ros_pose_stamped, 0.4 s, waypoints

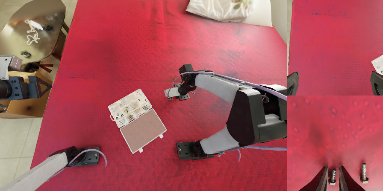R 311 -258 15, -2 11 -99, 99 16 0, 14. L 277 360 302, 46 1 -89, 2 -100 0, 90. Camera 108 -32 633, 34 -2 -94, -5 -100 0
right_pose: {position: {x: 0.3110, y: -0.2580, z: 0.0152}, orientation: {x: -0.646, y: -0.761, z: -0.035, w: 0.043}}
right_gripper: {position: 0.0137}
left_pose: {position: {x: 0.2770, y: 0.3596, z: 0.3020}, orientation: {x: -0.971, y: -0.011, z: -0.237, w: 0.004}}
left_gripper: {position: 0.0896}

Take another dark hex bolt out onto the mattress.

right_pose: {position: {x: 0.3046, y: -0.2565, z: 0.0608}, orientation: {x: -0.728, y: -0.681, z: -0.077, w: 0.014}}
right_gripper: {position: 0.0129}
left_pose: {position: {x: 0.2769, y: 0.3596, z: 0.3021}, orientation: {x: -0.971, y: -0.011, z: -0.237, w: 0.004}}
